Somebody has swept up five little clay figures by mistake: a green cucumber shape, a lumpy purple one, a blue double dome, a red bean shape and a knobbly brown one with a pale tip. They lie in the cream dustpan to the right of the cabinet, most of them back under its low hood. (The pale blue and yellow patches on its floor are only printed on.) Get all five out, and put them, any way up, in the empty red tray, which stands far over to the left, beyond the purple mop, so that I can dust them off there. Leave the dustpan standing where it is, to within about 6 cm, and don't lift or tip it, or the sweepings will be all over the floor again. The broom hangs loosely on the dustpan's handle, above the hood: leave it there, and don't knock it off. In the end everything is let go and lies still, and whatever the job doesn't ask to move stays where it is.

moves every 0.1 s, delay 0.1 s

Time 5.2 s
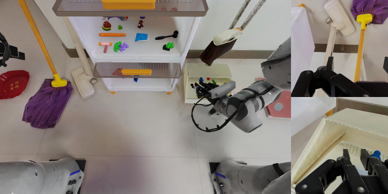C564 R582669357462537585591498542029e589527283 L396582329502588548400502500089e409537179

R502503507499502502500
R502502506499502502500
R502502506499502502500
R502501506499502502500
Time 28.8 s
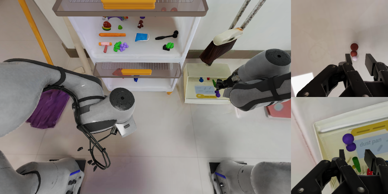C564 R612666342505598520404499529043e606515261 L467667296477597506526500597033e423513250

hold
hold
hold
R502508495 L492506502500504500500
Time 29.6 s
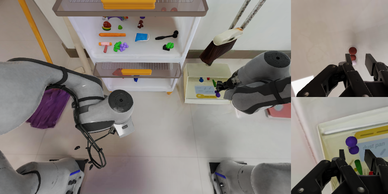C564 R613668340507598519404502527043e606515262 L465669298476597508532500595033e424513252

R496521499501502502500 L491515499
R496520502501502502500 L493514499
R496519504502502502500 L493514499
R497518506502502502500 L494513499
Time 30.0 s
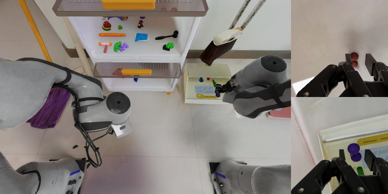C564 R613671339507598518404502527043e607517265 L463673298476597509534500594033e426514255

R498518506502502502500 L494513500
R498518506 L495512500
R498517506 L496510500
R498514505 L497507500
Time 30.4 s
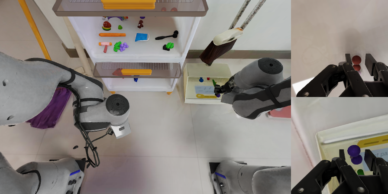C564 R613674339507598518404502527043e606518269 L462676298476597509534500594033e427515258

R498511504 L498505501
R498509503 L499503502
R498507503 L499502502
R498506502 L500501502
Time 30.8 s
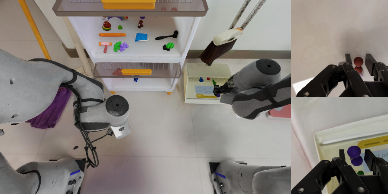C564 R613676340506598519404501527043e606520272 L462677298476597508534500594033e428516259

R499505501 L500501502
R499503501
hold
hold
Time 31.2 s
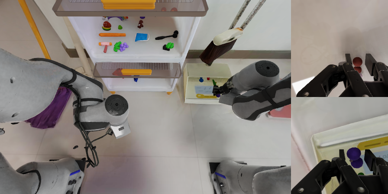C564 R613678340505598519404500528043e606521274 L462677298477597508534500594033e428516259

hold
R500498499
R500498499
R500498499
R500498499
R500498499
R500498499
R500498499
R500498499
R500498499
R500498499
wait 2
R500500498
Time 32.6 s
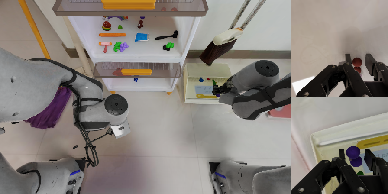C564 R612677341505598520404500529043e606521274 L462677298477597508534500594033e428516260

R500500497
R500500497
R500500498499500500460 L500500499500500500467
R501500498499500500460 L500501499500500500467
R501500499499500499461 L499501499500500500471
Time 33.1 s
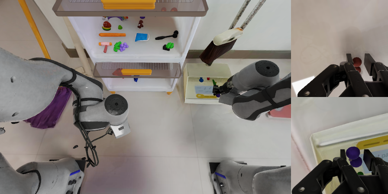C564 R612677341505598520404499529035e606521274 L462677299477597508534500594024e428516260

R501500499500500499471 L498501498500500500481
R501500500500500500475 L498501498500500500485
R501501500500500500475 L498502498499500500485
R500500500500500500475 L498501498499499500485
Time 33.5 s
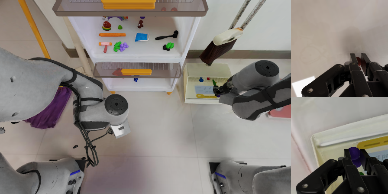C564 R612677340506598519404500529025e606521274 L462677299478597509534500594016e428516260

L498501498
L498501498
L498501498
R496487494 L496495498499497500490
R491474488 L495489498499495500490
R488465484 L493485499500494500490
R481468477498498500490 L485474500500490501490
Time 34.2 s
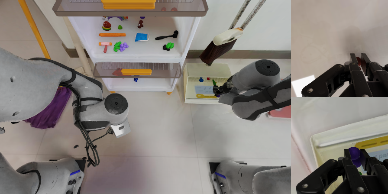C564 R611675339506598519404500529025e605519270 L462677299478597507531500595016e427515259

R475476469496497501490 L477464502501486501490
R469484465494497501490 L472456504501484501490
R466491463494497502490 L464459505502483501490
R465495464494497501490 L458465505502483500490
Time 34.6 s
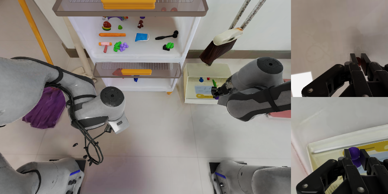C564 R603669331504599515404500528025e603514258 L457672299476597503518501598016e423514254

R464497466494496501490 L455472504501482500490
R463498467494497501490 L452479503500482500490
R462498468495497502490 L452483504500481500490
R462498469495497502490 L452485504500482500490
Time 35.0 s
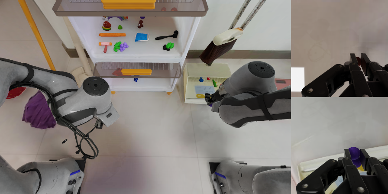C564 R592668321503600508403501526025e600512251 L445667302476597500499500600016e415511247

R461498469495497502490 L453486505500481500490
R460498470494497502490 L453487506500481500490
R460497472494497502490 L454487507501481500490
R458497475494497502490 L453488509501481500490
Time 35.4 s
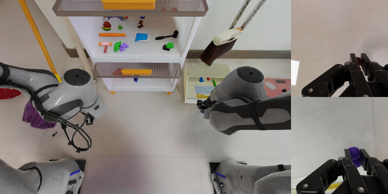C564 R581669311501600501403501524025e597512246 L431665304477597495480501598016e411511244

R457498477495497502490 L452488510501481501490
R455498479495497502490 L452488511501481501490
R453499482497497502490 L452488512500481501490
R450499485500496501490 L453488514500481501490
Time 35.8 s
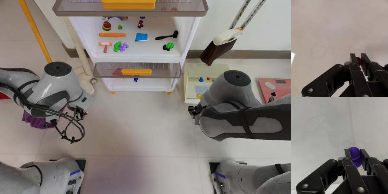C564 R569669303500600496402501520025e595511243 L418665307479597490461501592016e408511244

R448498488502497501490 L453488517500481502490
R446499491504497500490 L452488520500481502490
R444500494505497501490 L452490521500481502490
R443501497507497501490 L452492522499481502490
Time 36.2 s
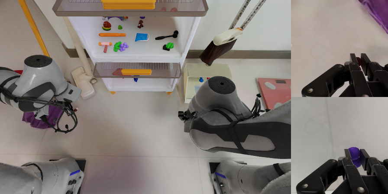C564 R556668297501600497401501514025e593511241 L404663311482598487444500583016e406511244

R441503501507496501490 L452493523499481502490
R440504502507496501490 L452494524498481502490
R438505503506496502490 L454495524498481502490
R437506505506497502490 L455495524497480501490
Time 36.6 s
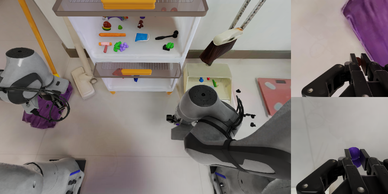C564 R543667296503600505400502507025e590512242 L390663317484598485430499571016e404512249

R436507506505497503490 L456495524497480501490
R436507506505497503490 L456495524497480501490
R435508504503496503490 L456495525498480500490
R434508502501496503490 L456495525498480500490
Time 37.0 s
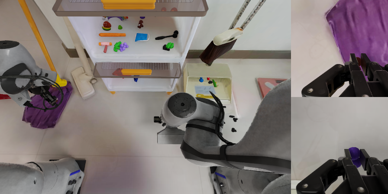C564 R528666297502599514400502502025e586513248 L377662323486597482418499557016e403513256

R435508501499495502490 L456495525498480500490
R435508501499495501490 L456495525498480499490
R436509502499495501490 L457495525497480499490
R436509502499495501490 L457495526497481499490
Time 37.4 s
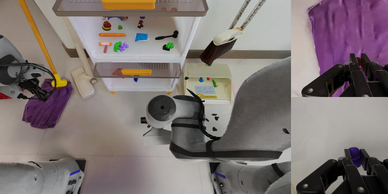C564 R513666297500599516400501495025e581516254 L363662329490597480408498539016e401515265

R437510502499494501490 L457495526498481499490
R437510503499494501490 L457495527498481498490
R438511503499494500490 L458495527498481498490
R438511504500495500490e470526534 L458495527498481498490
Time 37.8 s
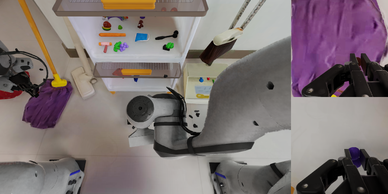C564 R498666298498599517401500488025e575519260 L349662335493597478402498520016e399519273

R438512504500494500490e469528533 L459495528498481498490
R437512504500494501490 L460495529499481498490
R436512504499494501490 L460495530499480498490
R436512503499494501490 L460495530499480498490
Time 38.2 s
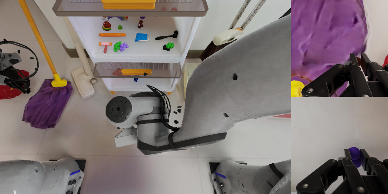C564 R483665299497598518402501480025e569524266 L335662340497597477400498502016e395524282

R436512503499494501490 L460495530499480498490
R437512506499493501490 L460495530499480497490
R437512508499492500490 L460495531499480497490
R438513510499491500490 L460495532499480497490
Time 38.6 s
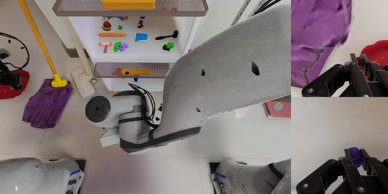C564 R469665300495598519403500475025e562530270 L322662346502597477401498483016e390531289

R438513512499491500490 L460496532499480497490
R438514513499492500490 L461497533500480497490
R438514515499493500490 L462497533500480497490
R439516517500493501490 L465504532500480497490
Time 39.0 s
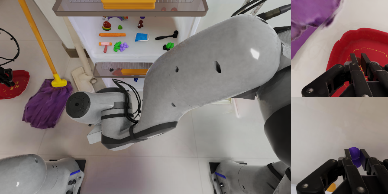C564 R454665303494598519405501468025e556537274 L309662352506597477407498464016e383540296

R439517519500493501490 L469509531500480497490
R443519519500493500490 L474513529500482497490
R455519516499495500490 L483511525501486497490
R463525513499496500490 L490513522501489497490
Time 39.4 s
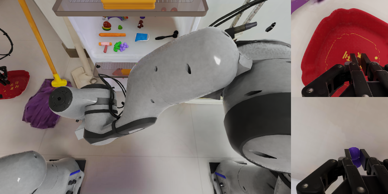C564 R441665308492598519407500463025e549545276 L298666356510597478415497448016e376551301

R470530510e475538503 L496513520502491497490
R474532508e476536501 L500512518502492496490
R477531506 L502510517502493496490
R479527503 L503507516502494496490
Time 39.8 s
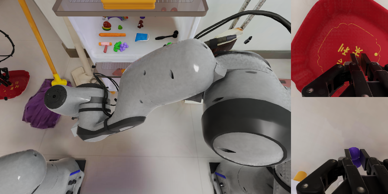C564 R434669311492598520408500461025e544552278 L294672358510597478419496441016e372558303

R481524502 L504504516502494496490
R484522503 L505502516503495496490
R485522503 L506501515503495496490
R486522503 L506500515503495495490
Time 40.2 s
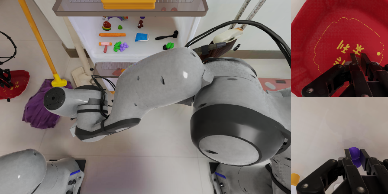C564 R431672311492598520408500460025e542557278 L293676359511597479422495438016e370562304

R487522502 L506500514503496496490
R489520501 L506500514503496496490
R490518501 L507500514503497496490
R492516501 L508500513502497496490
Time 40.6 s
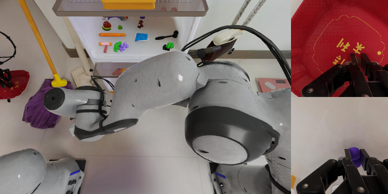C564 R429674312492598519408500460025e540559278 L292676359512597479423496436016e369563304

R493514501 L508499513502498496490
R494514500 L508499513503498496490
R494514500 L508499513503498496490
R495513499 L508499511502498496490
